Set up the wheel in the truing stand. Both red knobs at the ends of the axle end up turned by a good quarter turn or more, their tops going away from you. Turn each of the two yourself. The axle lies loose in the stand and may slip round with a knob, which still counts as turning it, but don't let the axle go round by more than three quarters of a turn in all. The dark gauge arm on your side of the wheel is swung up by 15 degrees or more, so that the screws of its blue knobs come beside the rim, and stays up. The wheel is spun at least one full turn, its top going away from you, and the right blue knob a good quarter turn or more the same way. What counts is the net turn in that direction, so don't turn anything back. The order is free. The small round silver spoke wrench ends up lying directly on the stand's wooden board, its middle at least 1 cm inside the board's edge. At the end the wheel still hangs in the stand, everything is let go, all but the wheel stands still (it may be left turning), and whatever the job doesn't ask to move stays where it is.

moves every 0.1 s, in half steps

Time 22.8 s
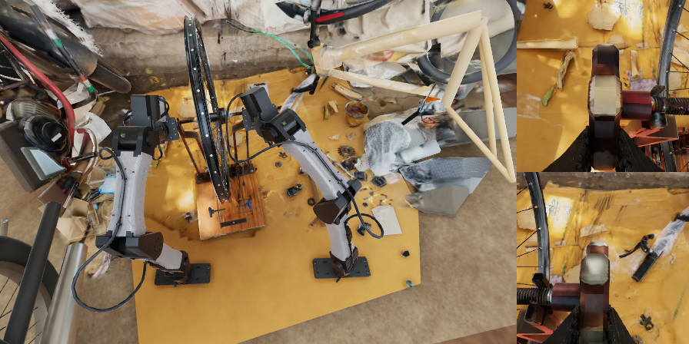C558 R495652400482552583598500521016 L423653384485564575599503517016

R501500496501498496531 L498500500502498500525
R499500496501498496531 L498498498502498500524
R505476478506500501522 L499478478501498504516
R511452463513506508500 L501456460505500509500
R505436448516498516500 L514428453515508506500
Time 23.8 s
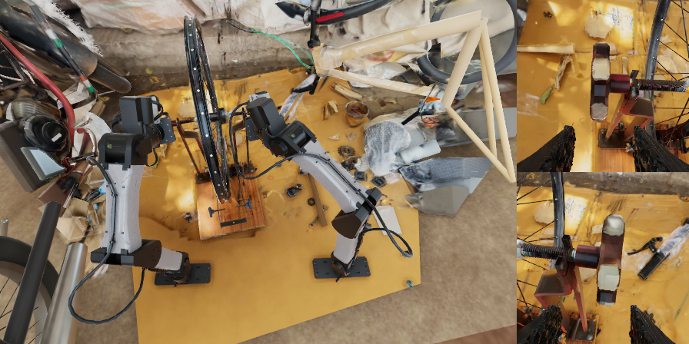C558 R496653391474551582595498531046 L426642373489558580599497516039

R518536520501482510500 L557428461545540494500
R517526526503482510500 L558440459543542495500
R506498517508486515500 L550444474538536499500
R506496513508486515500 L549448476538538501500
R508498515508486513500 L550450472538538501500
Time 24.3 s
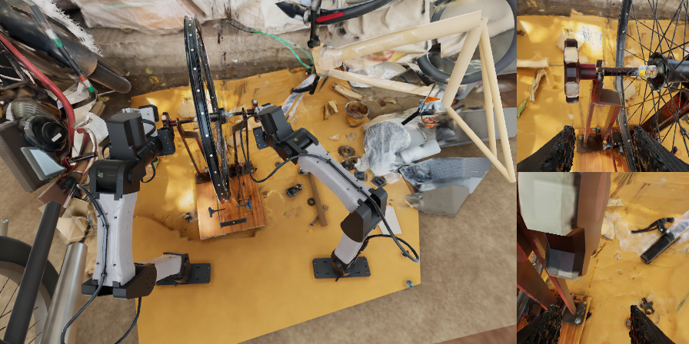C558 R500669394470558575592497540046 L431639364504548588599489502039

R518514520507486511500 L553454463540540501500
R516506520507490511500 L547450466538536503500
R512510520505490511500 L547444464542536501500
R509510521505488511500 L549444462542538501500
R515524524505488509500 L552452456542540501500
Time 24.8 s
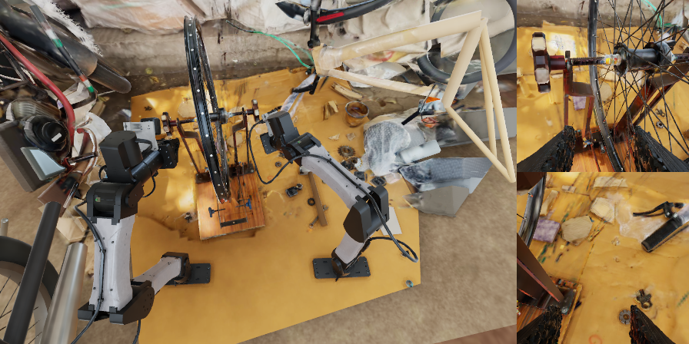C558 R505683398468564570589496545046 L437638355518538591598485487039

R511514522505490509500 L545450464540536503500
R509516521505488509500 L546448460542536501500
R509516525505488509500 L546448458542536501500
R514536530503488506500 L547452452544536502500
R511530528501490506500 L542450459542532503500
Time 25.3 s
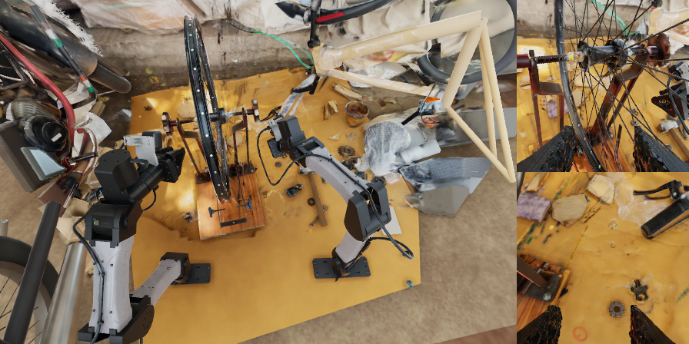C558 R511694400466568565586495550046 L443637346533527590594482471039

R508538529501488504500 L542448455544532504500
R506548533499488504500 L543446449546534502500
R514568534496488501500 L545454447544536502500
R510560532496490501500 L540456453542532503500
R508558529494492501500 L539450449544532502500
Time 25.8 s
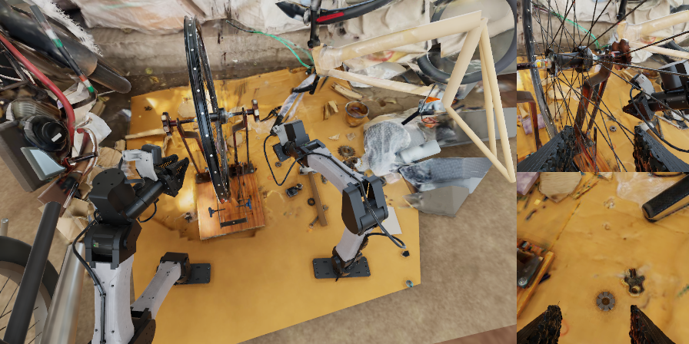C558 R516707404465572559583495556046 L447635338546515587588482456039

R508556531494492503500 L539452445546532502500
R512566534492494503500 L540454437548532500500
R509552527494496503500 L535454448544526502500
R505560523490498501500 L522454452544518500500
R497562520488500498500 L514454457547510498500
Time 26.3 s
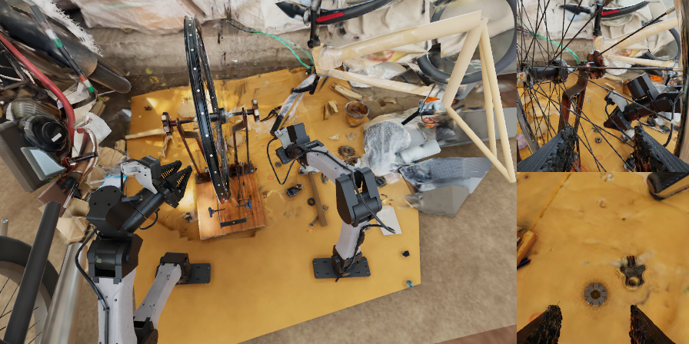C558 R519719406466578553581496559046 L451634331554502584583485447039

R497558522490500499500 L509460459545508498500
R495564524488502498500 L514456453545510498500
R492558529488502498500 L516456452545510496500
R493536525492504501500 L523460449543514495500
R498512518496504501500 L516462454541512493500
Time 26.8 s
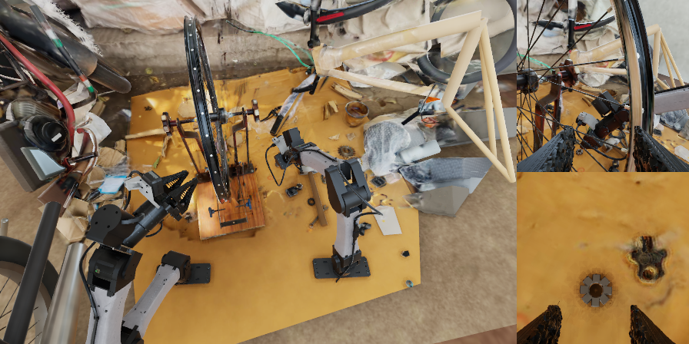C558 R519733407469584544580498560046 L456634322565491575575488434039

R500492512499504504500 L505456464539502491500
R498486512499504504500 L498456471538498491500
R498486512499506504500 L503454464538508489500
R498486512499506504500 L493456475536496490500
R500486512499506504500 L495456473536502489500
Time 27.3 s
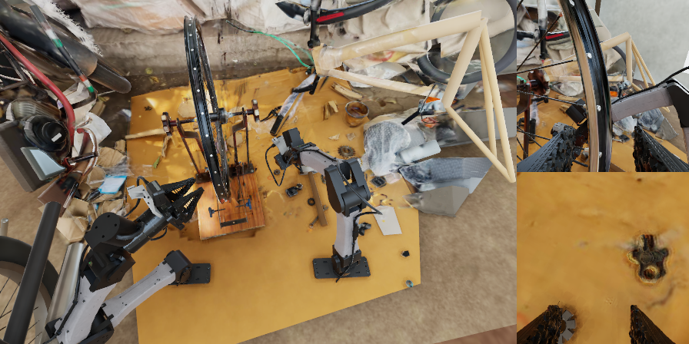C558 R519734407470584544580498560046 L460633316574483566565490425039

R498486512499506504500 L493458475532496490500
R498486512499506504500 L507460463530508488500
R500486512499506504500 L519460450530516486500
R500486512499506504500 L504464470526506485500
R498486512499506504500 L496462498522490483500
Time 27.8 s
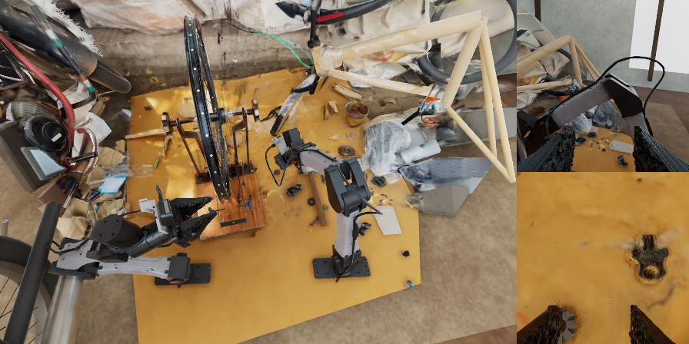C558 R519734407470584544580498560046 L469633304588478543543498410039

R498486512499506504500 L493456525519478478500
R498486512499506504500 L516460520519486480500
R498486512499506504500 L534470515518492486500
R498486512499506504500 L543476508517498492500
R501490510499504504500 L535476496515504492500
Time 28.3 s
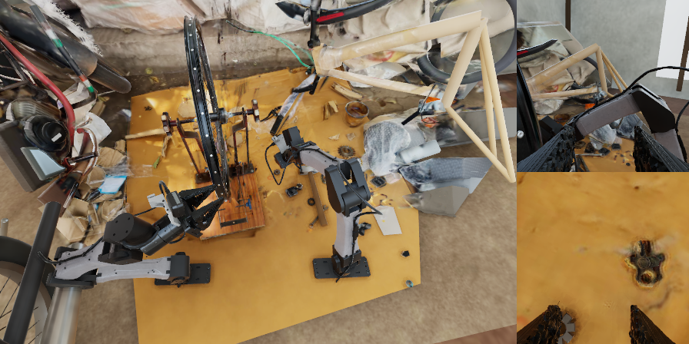C558 R519732408469584545580497560046 L474632310581475554555499417039

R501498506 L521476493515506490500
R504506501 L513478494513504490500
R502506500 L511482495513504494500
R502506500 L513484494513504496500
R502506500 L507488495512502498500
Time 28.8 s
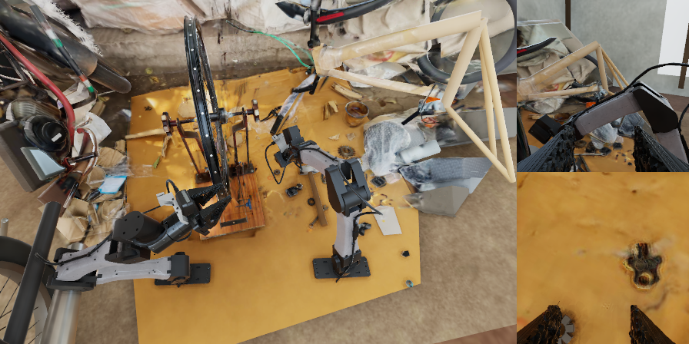C558 R519731408469584545580497560046 L477632312581477554556500417039

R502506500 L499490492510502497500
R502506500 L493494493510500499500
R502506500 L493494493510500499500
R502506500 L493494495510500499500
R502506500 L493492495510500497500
